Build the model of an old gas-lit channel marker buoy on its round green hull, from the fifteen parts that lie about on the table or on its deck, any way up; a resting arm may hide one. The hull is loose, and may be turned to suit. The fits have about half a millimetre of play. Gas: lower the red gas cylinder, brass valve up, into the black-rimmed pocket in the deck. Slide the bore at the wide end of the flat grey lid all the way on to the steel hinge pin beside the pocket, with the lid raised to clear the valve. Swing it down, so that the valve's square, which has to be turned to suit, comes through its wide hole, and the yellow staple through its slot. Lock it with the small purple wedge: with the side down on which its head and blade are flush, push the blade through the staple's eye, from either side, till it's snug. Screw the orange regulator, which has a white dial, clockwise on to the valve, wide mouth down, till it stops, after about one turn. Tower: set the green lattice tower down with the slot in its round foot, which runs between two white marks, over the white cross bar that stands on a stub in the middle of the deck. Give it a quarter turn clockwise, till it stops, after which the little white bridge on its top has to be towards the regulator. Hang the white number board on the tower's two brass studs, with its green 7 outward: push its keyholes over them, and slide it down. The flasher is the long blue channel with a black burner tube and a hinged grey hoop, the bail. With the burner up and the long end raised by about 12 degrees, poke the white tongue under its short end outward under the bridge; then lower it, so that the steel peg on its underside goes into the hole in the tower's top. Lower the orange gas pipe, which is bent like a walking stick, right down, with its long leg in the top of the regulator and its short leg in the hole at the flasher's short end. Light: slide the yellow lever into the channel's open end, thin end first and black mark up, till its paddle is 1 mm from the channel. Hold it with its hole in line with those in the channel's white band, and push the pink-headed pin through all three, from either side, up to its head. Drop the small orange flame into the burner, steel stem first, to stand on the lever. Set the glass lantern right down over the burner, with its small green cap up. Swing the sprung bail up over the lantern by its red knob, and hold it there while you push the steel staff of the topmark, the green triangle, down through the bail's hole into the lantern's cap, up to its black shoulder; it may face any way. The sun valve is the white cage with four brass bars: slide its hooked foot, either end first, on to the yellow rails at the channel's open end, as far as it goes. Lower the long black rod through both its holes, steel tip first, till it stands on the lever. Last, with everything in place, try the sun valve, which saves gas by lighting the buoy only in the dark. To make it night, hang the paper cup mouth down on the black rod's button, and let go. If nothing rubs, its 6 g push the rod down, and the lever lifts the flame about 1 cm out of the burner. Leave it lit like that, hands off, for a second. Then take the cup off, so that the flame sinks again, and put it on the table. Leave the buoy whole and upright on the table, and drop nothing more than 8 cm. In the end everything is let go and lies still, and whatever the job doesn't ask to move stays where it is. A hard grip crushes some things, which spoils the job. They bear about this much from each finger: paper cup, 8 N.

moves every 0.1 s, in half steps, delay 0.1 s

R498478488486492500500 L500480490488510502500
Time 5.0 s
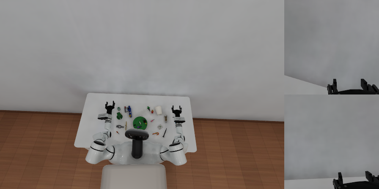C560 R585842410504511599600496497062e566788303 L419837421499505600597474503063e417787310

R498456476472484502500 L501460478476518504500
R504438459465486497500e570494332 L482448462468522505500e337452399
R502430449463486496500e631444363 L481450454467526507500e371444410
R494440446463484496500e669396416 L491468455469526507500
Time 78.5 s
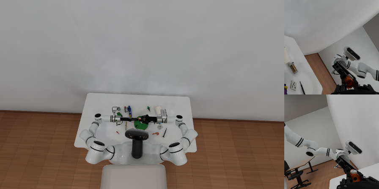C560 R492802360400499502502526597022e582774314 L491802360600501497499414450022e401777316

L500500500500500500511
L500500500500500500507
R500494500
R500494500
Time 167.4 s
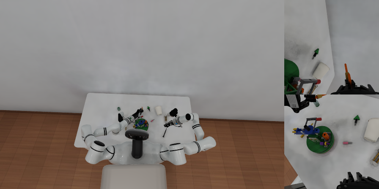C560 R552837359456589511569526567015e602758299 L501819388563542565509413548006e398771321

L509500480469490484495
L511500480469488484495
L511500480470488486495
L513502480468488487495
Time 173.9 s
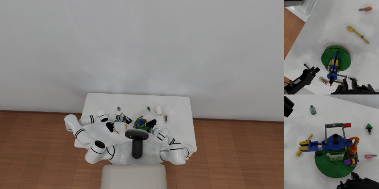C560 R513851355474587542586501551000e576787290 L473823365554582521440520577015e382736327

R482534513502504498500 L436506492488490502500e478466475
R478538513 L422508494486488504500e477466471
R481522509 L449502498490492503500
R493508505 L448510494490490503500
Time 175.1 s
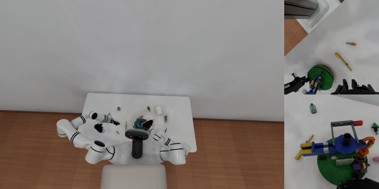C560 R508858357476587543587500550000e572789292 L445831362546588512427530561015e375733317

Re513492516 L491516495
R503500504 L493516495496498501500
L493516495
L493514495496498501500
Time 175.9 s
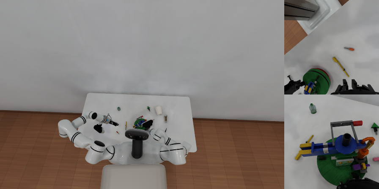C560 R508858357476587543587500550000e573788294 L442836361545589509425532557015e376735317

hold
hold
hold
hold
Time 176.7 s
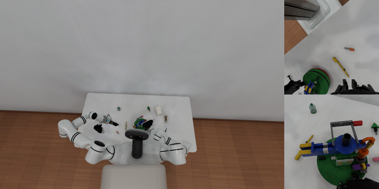C560 R508858358476587543587499550000e574787295 L442836361545589509424532557015e376736317

R495498507
R493498507500502502500
R495498505
R496500503e503496510
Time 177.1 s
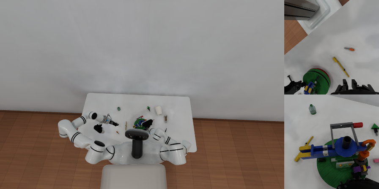C560 R507858359476587543587500549000e573787296 L442836361545589509424532557015e376736317

Re505496509
hold
hold
hold
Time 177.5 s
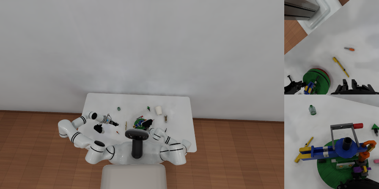C560 R507858359476587544587500549000e574787297 L442836361545589509424532557015e376735318

R514480484 L514524496498486510510
R527460466498498500500 L527546490497474519510
R549464476492494503500 L542536496502484516506
R566472496490490503500 L539528502504488512500
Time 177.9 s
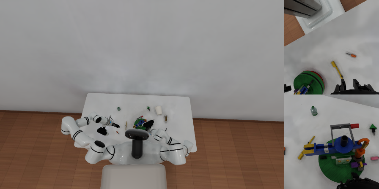C560 R510853355474587541586502551000e578785296 L444843359535593512414527543024e379735323

R580474510490490502500 L532532497502486512500
R547484505494494501500 L517520495501494508500
R550484509496494501500e540462496 L519520493501494508500
R555480502491490505500e550446496 L517530493502482512500
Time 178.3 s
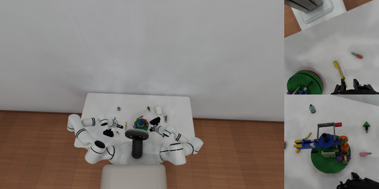C560 R521848356469589534582508556000e591774298 L449849358526595516408520534025e385741329

R578480508488494504500 L533534489502484512500
R554488506494496501500 L521522493499494508500
R554486510494496501500 L519522493501492508500
R559480503488490504500 L516530496504480512500e541558504
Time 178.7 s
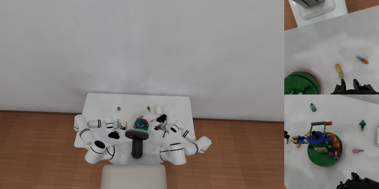C560 R531844356463589526578514561000e600764298 L452854357517597519404513523025e392751331

R575476515490494502500 L528534488502484510500
R550484511494498501500e514474498 L521522491499490506500
R539490506496498501500e507488495 L515518494501492506500
R534492497492494503500 L510518498503490508500
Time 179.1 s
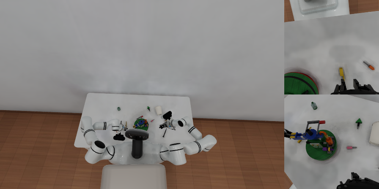C560 R541840358460589519574519564000e604755299 L456860355509597521401506512025e399760332

R536492501492498503500 L513516494501492506500
R531492503494498501500 L512512496501494504500
R522494501 L508510497501494504500
R519494503498498500500 L504508499501496504500e515522492
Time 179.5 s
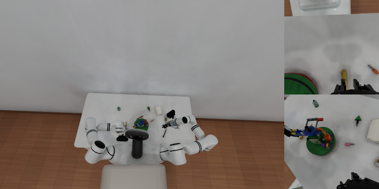C560 R548839358458589514572523566000e605753299 L458863355504597523400503506025e405764332

R516494500 L504508499501496504500e513520490
R516494500496500501500 L501510496501494504500
R514496500496498503500 L504508497
R514496502 L502508500500496502500
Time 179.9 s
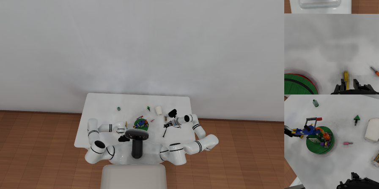C560 R551838358456589512570525567000e605752299 L459865354501597523400501503025e408768331

R508498501 L500504500
hold
hold
hold
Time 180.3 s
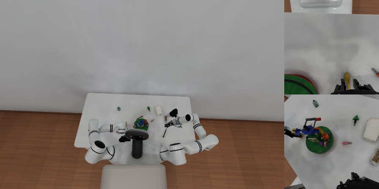C560 R552837358456589512570526567000e605752299 L459865354500597523400500501025e409769331

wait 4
L501510504
L499518508
L501518508
L501516504
L502512502502502500500
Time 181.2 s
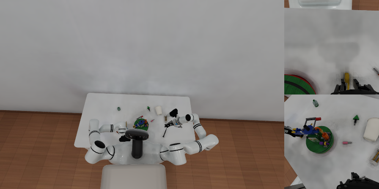C560 R552837358456589512570526567000e605752299 L459868356500597524400500501025e410770331

L502512502
L502514502
L500512502
L500508500
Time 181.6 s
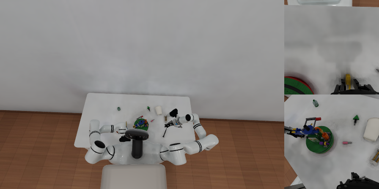C560 R552837358456589512570526567000e605752299 L459871356500597525400500501025e410771330

L502506500e502512490
L502504498498500500489e500512488
L499504496498498500489
L497502496500498500480
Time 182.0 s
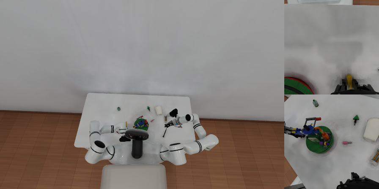C560 R552837358456589512570526567000e605752299 L460872357500597524400500501018e410772329

L498502498500500500485
L500502498500500500490
L500500500500500500490
L500500500500500500490
hold
R481490505498508510519 L500470500
R459482512497516521519 L500440500
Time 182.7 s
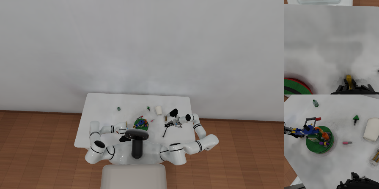C560 R551837359455588512570527566002e605752299 L459871356500597524400500501011e410772329

R467488509496514517514 L499450506
R473490508498512512500 L497450507502504500490
R469486511498514514500 L501436504502506498490
R463486512499514518500 L503426510504506497490
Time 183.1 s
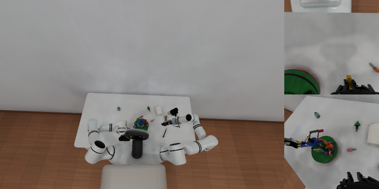C560 R545833361447583515573536558018e604754298 L460859356502597524400501503011e408768331

R475492506498510512500 L497454507
R477492506498510512500 L499454506502504498490e489464518
R469488511498512516500 L503436504501506496490e485454522
R465486511497514519500 L504424512504508497490
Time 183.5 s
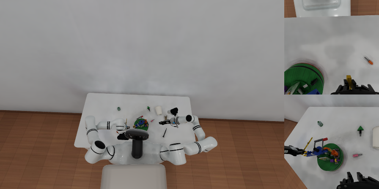C560 R539831363439577519573545551018e604757297 L461848356505597525400503506011e405761335

R479492507498510512500 L497452507
R477492508496510513500 L505454509504506497490
R469488511494512517500 L514440510505510493490
R464484514497512519500 L519430515507512493490
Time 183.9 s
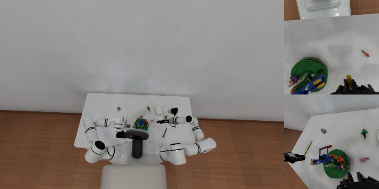C560 R534828365433571522572554544018e603759296 L463836357509596526401506511011e403754338

R479492507498508512500 L505456509504506497490
R477490508496510513500 L520466515505512495490
R467486511495512519500 L540460522509520491490
R463484512495512521500 L551454527510520486490e495466507
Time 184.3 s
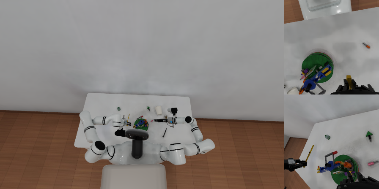C560 R528826367427564525568563537018e601763295 L467826360516595528403510521011e402748339

R461484512493514521500 L551462527510522486490e495470505
R458482515493514523500 L555466532512524486490
R465486511495510519500 L545474528508518489490
R464484514493510521500 L548480525510520486490
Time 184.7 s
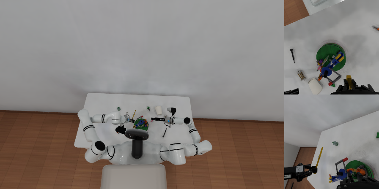C560 R520822369421554529561574529018e598768294 L478819365529590531409517538011e401744340

R456478517490514528500 L559482529514524484490
R465486511493510519500 L540488522510514488490
R467488511493508519500 L528518514510514488490
R464484514491510524500 L526538510512520488490
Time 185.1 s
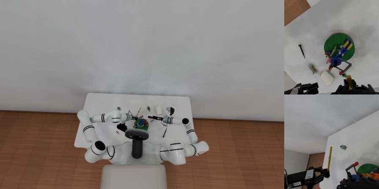C560 R513818372416543532551584520018e594772294 L488817370542584534417521552011e400746339

R465484511493508521500 L517538506508514489490
R469494511496506513500 L511514504505506493490
R474502512497504507500 L504504499
R473502508 L504498499
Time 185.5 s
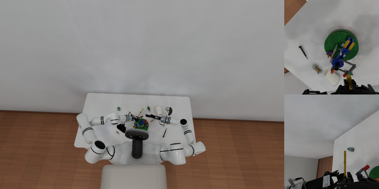C560 R507816374413534535541590514018e590776294 L490822372549580534423522560011e397751335

R479502507501502504500
R481500507
R485502506499502504500
R485502506
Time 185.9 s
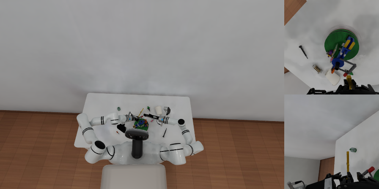C560 R503817376412532536539591513018e588778295 L490822372550580534423522560011e397751335

R485502506
R486502504498500502500
R492502501
R496500501
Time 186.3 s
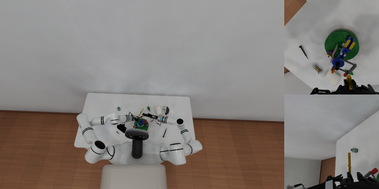C560 R501817377412531536538592513018e587779297 L491822372550580534423522560011e397751335

hold
hold
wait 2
R484504502
R473508508502500500500
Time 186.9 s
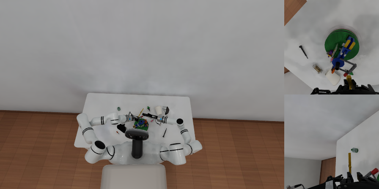C560 R500817377412531536538592512018e586779297 L491822372550580534423522560011e397751335

R475506508
R481504509
R483506509
R485506508
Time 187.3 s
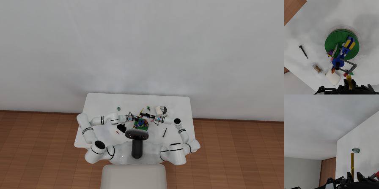C560 R495818378412531536538592513018e584781299 L491822372550580534423522560011e397751335

R487506506
R489504506
R489504506
R487504506
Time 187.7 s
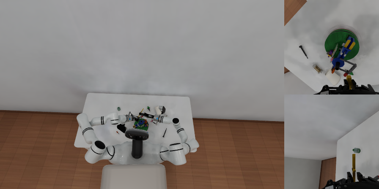C560 R493819379412531536537592513018e582781300 L491822372550580534423522560011e397751335

R490504503
R496502503500500500481
R500502502500502500481
R500500502500502500492
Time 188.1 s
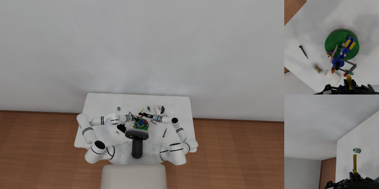C560 R491820380412531536538592513006e581782301 L491822372550580534423522560011e397751335

R500500502500500500495
R500498502500500500495
R500498500500500500495
R500498500
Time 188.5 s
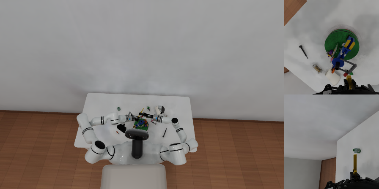C560 R491820380412531536538592513005e581782301 L491822372550580534423522560011e397751335

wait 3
L500500500500500500514
L500500500500500500511
L500500500500500500508
hold
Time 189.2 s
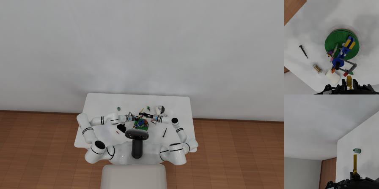C560 R491819380412531536537592513005e581782301 L491822372550580535423522560021e396751335

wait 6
L484476490
L471452480
L472468490
L491464505499492492500
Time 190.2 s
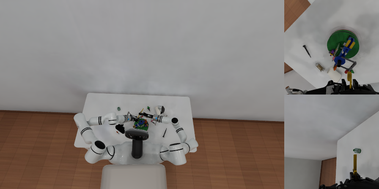C560 R491819380412531536537592513005e581782301 L488816369551579534424523561021e393748334

L506442511495486481500
L508446511497488482500
R529492506499504506495 L504460512498490484500
R556482512498508512495 L508460511495488483500
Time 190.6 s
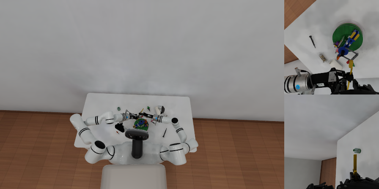C560 R492819380412530536537592513005e581782300 L490806370557574536423533554021e390745332

R569482512496510515495 L506460513495486481500e484490488
R563472517493512521495 L504458514494488477500e474492476
R561460527492514528495 L497454519494486473500
R517458534492514528495 L489462518492484471500
